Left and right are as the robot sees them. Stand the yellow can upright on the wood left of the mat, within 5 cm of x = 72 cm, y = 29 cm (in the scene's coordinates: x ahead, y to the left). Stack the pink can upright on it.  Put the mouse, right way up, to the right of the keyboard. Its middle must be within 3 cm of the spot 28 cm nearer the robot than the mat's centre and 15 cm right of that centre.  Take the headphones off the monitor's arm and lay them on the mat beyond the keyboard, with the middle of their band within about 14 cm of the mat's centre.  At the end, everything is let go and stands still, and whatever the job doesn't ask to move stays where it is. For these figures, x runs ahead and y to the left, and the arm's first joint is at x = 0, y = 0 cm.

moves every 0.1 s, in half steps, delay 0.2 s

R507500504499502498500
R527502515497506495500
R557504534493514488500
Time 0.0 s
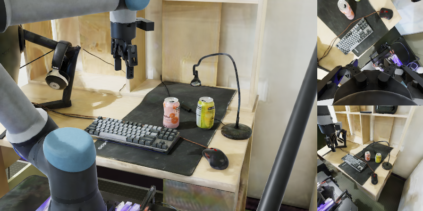C523 R472586514497600499547501412085

R595510556489522480500
R631516582485532471500
R664528607483542462500
R690542633483550454500
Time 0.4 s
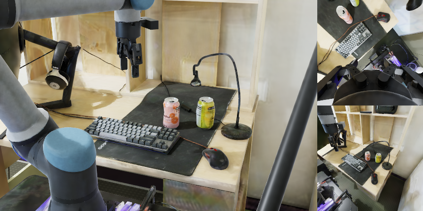C523 R480587519502600496541495409085

R707560656485556446500
R661552627490544458500
R664568640494546453500
R663586651497548448500
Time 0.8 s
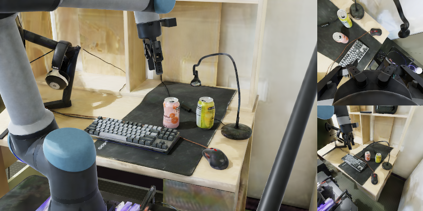C523 R503592535519597487520483403085

R671608669501552440500
R634590637503542451500
R628606641506542448500
R616616640508542446500
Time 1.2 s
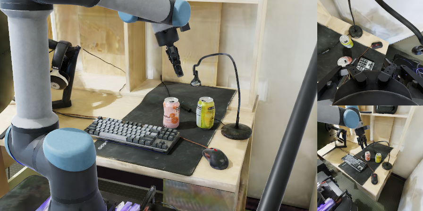C523 R522601553537591480496480402085

R609630643510542445500
R598636638515542444500
R581632623516536448500
R560616601516530457500
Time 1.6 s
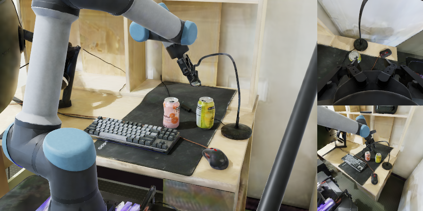C523 R538617571554581475473489404085

R541590573511522468500
R523560545508514479500
R512536526503508488500
R505520514502504494500
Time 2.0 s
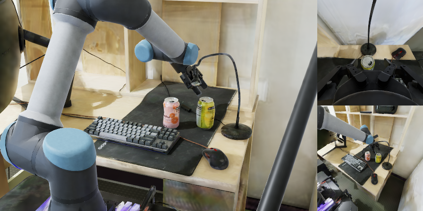C523 R544628581563573473462499407085

R500512506
R499508504
R498506501
R498506501
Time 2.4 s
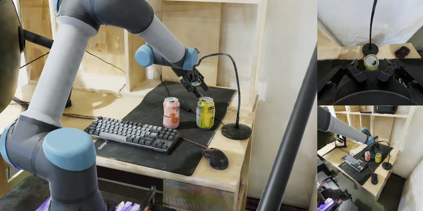C523 R545629582564572473461500408085

R498504499
hold
hold
hold
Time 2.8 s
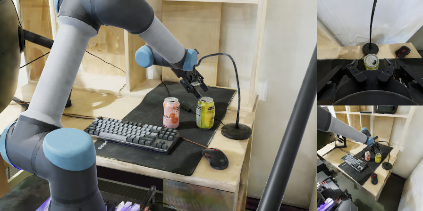C523 R544630582564572473461500408085

hold
R503510495
R508520494
R511532490
R513540489
R513544489
R513548489
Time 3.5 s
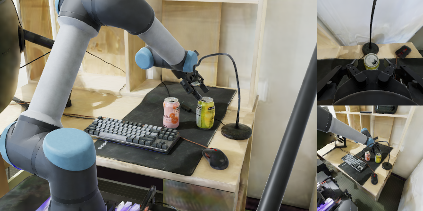C523 R545633582564572473461500408085

R513550491
R510550492
R510552492
R510550494
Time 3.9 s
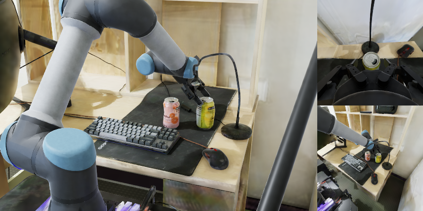C523 R546638581564572473461500408085

R508538494
R505528495
R505516495
R505510495
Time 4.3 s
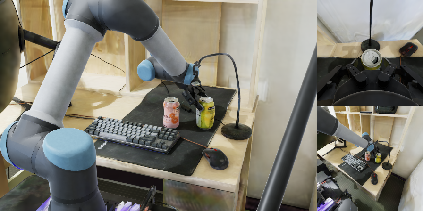C523 R546643581564572473461500408085

R505506497500500500460
R505506497500500500460
R503504497500500500460
R503504497
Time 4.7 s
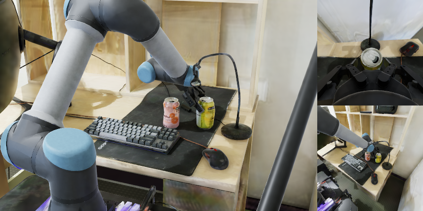C523 R547644581564572473461500408085

R501502498500500500460
R501502498500500500460
R501492498500500500460
R499482498500500500460
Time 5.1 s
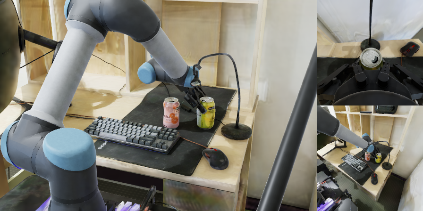C523 R547644581564572473461500408059

R498472499
R498462499
R498454499
R499450502
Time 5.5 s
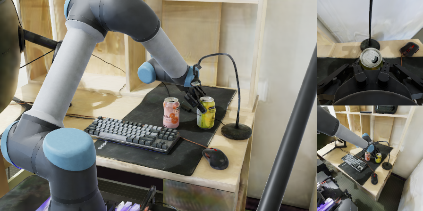C523 R547643580564572473461500408059

R501446504
R501444504500498500490
R501446511500488500490
R504446516500478500490
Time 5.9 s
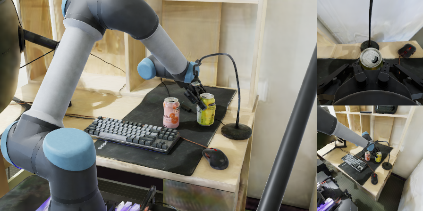C523 R547639580564572473461499408059

R502456515502480501490
R503466513502484499490
R502476509502490499490
R501482504
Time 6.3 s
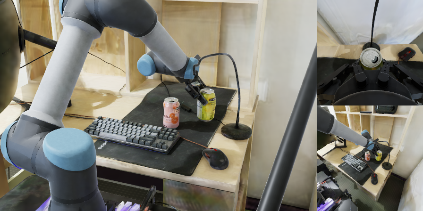C523 R547634581565572477468499405059

R499484504
R499486502
R499488502
R499490502
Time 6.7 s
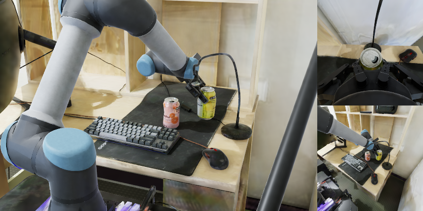C523 R547633582566572479470499404059

R499494502
hold
hold
hold
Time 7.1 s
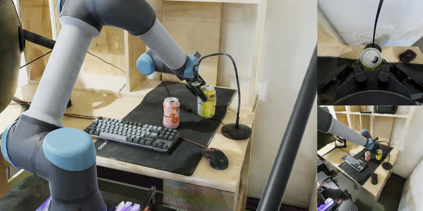C523 R548632582566572480471500404059

hold
R489504511499496502490
R461512539499484504490
R416522581500464506490
R361532629501440511490
R300540671501414513490
R328536643499426510490
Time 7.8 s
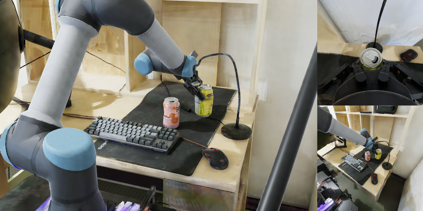C523 R542632588567573486479500402059

R284538658500412508490
R244538664500400506490
R288532630501418504490
R245530635502404501490
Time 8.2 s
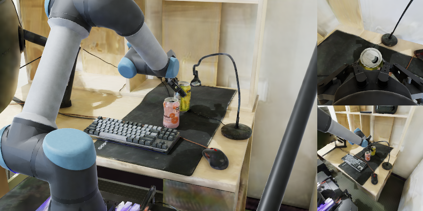C523 R518636608564576509514500401059

R310524595500430500490
R269522598501416496490
R243520596504410493490
R289518572503426495490
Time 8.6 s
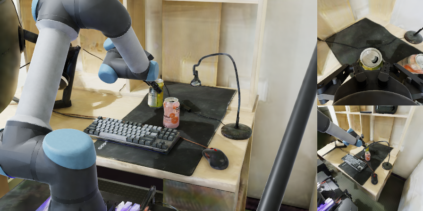C523 R491638623557576532547502412059

R278514566504424491490
R299512550504432491490
R331510536504444493490
R378510522502460494490
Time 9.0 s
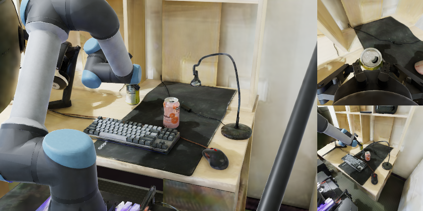C523 R464638633545574550573501432059

R425512511501476496490
R460512504499486498490
R479514501499492498490
R490514499
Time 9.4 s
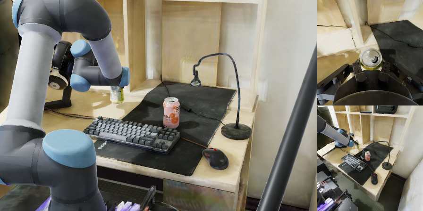C523 R451638635538572558583500444059

R494514498
R497512497
R499508498
R499504498
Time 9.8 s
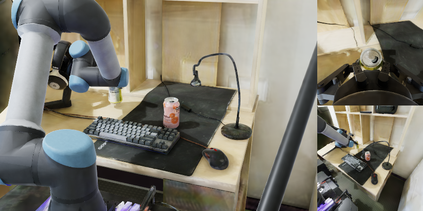C523 R449639636538572558584500446059

hold
hold
hold
hold
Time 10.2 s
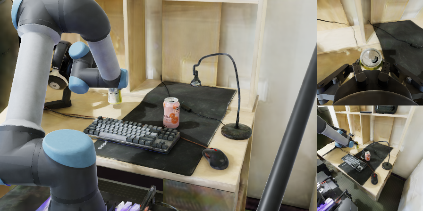C523 R449640635538572558584499446059

R501506502
R499514502
R499524502
R499528502
R501526502
R501520502
R501514502
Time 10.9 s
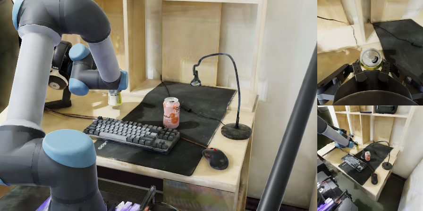C523 R449643635538572558584499446059

R501508502
R501504502
R501502502
R501502502502502501527
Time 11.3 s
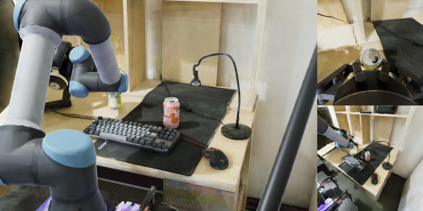C523 R449645635538572558584499446059

R502502501500502500527
R500502500500500500527
R500500500500500500527
R500500500500500500521
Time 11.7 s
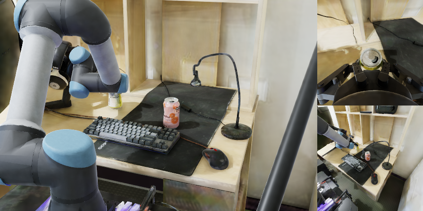C523 R449645636538572558584500446064

R500498500500500500506
R499488498
R497478495
R495468495
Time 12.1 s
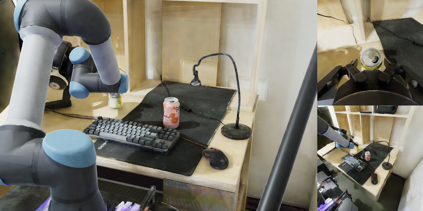C523 R449645636538572558584500446085

R496460493
R494454492
R494452490
R494450490
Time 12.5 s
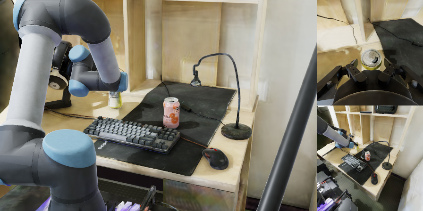C523 R449642635538572558584500446085

R494450490
R494448490
R494448490
R498450491499508502500
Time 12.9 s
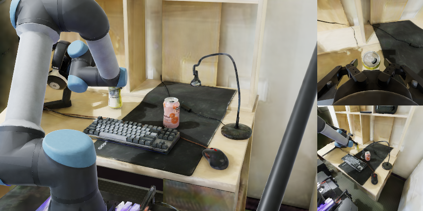C523 R448636634538572558584500446085

R503452490498514501500
R504462493498514501500
R503470495498512501500
R503476497500508500500
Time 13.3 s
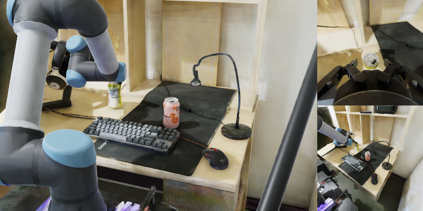C523 R448633633539573556582499443085

R502482499
R500484500
R500486500
R500488500
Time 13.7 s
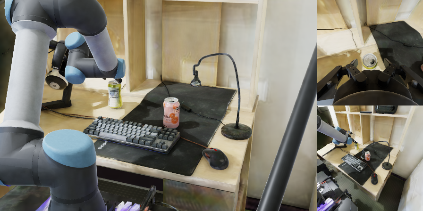C523 R449631633541573554580499440085

R500490500
R500494500
hold
hold
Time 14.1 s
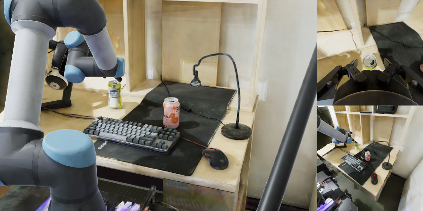C523 R449630633541573555580499440085

hold
R500504500
R500504500
R500504500
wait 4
R535502484498504501500
R624502438490516506500
R734502365482530512500
R720498372484528512500
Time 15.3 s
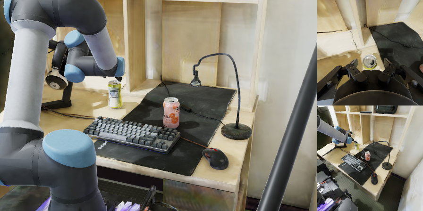C523 R450630632541573554580499440085

R673496395489524510500
R710498340486532515500
R660498373489526511500
R707502304485536519500
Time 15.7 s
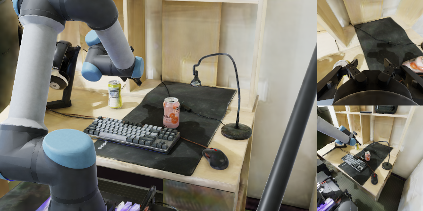C523 R475630617543578544572499431085

R660502342488530515500
R666506308489534518500
R635506325490530516500
R600504365493522513500
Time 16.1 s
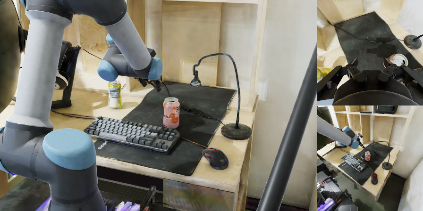C523 R497631598543584534563499422085

R563502409496516507500
R534500449499508504500
R517498474
R510498486
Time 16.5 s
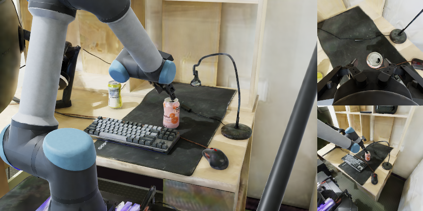C523 R509632583542586528556500417085

R506496493
R503496497
R502496499
hold
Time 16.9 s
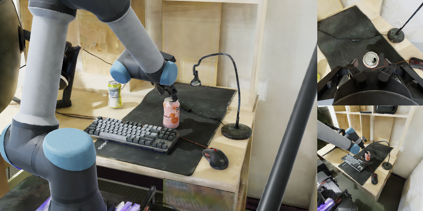C523 R510632581542587528555500417085

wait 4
R501510504
R505522505
R508532508
R510542509
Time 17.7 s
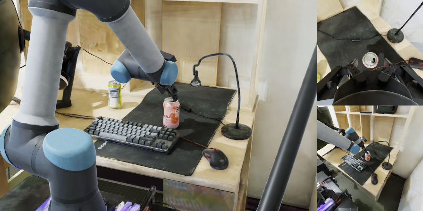C523 R510631581542586528555500416085

R510546509
R511548507
R509550506
R507552504
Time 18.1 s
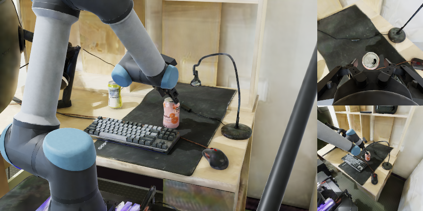C523 R511636582542586528555500417085

R505554503
R506552502
R504542501
R502532499
